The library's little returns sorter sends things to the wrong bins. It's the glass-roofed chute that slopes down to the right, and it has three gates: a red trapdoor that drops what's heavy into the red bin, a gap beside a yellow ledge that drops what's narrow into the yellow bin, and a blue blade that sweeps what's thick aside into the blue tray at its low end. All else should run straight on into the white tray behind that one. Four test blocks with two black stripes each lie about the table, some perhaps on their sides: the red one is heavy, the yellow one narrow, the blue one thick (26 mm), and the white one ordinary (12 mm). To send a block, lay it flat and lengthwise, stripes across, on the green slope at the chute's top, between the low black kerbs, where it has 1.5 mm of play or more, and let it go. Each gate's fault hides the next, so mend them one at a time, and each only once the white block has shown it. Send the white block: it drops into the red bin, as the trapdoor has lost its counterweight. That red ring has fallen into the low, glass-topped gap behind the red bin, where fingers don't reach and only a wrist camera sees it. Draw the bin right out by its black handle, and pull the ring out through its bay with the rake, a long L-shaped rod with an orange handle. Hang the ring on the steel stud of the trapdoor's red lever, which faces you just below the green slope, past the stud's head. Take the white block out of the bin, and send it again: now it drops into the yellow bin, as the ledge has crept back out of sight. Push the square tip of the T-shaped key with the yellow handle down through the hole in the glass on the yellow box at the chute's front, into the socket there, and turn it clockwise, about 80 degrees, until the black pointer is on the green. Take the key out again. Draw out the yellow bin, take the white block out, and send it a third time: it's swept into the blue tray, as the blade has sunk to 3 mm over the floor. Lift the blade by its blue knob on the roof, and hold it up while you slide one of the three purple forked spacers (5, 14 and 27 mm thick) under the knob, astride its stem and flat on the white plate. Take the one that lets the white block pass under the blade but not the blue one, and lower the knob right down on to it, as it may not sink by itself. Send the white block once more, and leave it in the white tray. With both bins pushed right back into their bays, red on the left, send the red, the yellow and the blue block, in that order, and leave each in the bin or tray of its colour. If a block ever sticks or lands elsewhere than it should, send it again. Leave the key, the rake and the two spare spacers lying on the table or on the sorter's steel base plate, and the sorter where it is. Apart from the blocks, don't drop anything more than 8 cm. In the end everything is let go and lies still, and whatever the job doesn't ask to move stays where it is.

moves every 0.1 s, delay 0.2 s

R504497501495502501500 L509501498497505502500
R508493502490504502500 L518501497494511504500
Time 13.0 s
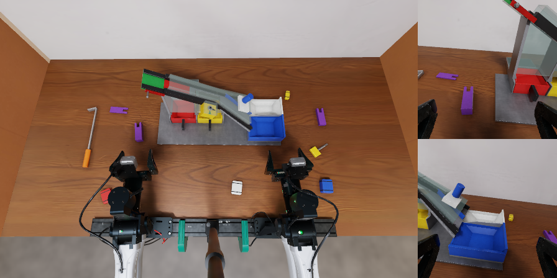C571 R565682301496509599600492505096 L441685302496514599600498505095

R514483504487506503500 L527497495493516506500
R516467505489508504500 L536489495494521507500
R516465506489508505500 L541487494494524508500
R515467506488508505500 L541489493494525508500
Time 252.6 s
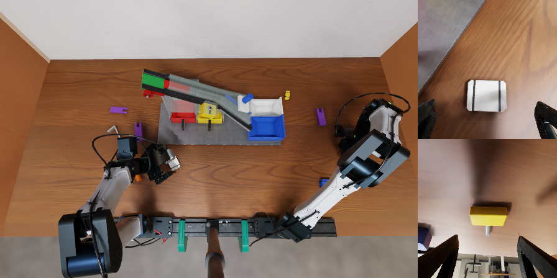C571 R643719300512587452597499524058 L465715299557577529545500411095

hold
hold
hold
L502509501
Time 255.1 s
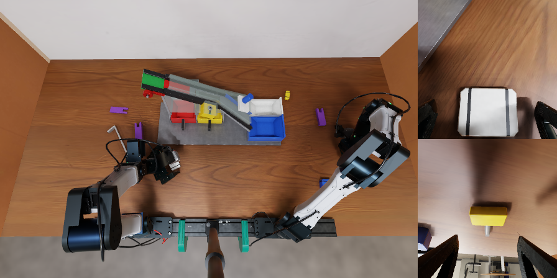C571 R643719300512587452597499524058 L467725301557577529544501410095

hold
L500500499500500500460
L500500499500500500460
L500500500500500500460
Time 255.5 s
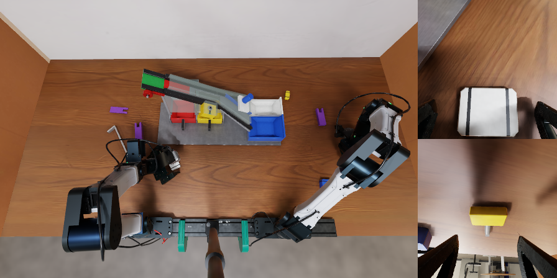C571 R643719300512587452597499524058 L467726301557577529544501410095

L500499500500500500460
L500499500500500500460
L500499500500500500460
L500499500500500500460
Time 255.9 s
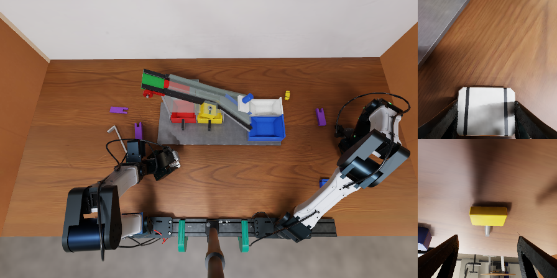C571 R643719300512587452597499524058 L467726301557577529544501410052

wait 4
L499485501500499500490
L498471502500498501490
L496454516505494503490
L495442533510490505490
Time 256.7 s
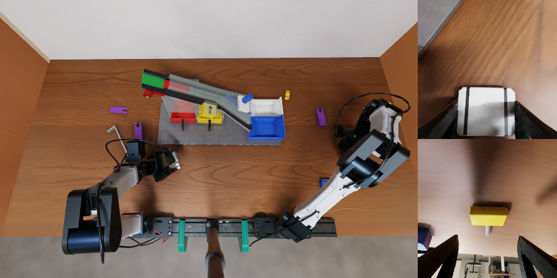C571 R643719300512587452597499524058 L467726299557578527544499410051

L493435539510484506490
L491434540508480507490
L490432539508477508490
L489430537507476508490
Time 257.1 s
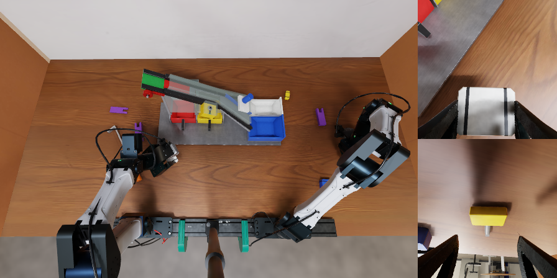C571 R643719300512587452597499524058 L467708304550579534552504415051

L487428533507476508490
L486426533508476508490
L486424532509476508490
L486424532509476508490
